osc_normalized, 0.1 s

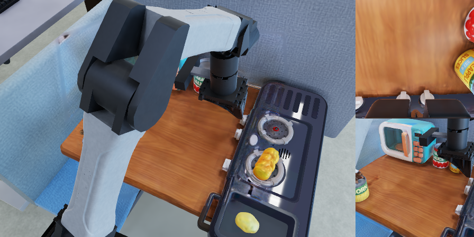R 417 -152 63, 7 -10 -99, 100 1 7, 0. Camera -17 -184 577, 56 26 -79, 42 -91 0

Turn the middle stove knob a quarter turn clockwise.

[0.003, 0.000, 0.000, 0.000, 0.000, 0.000, 1.00]
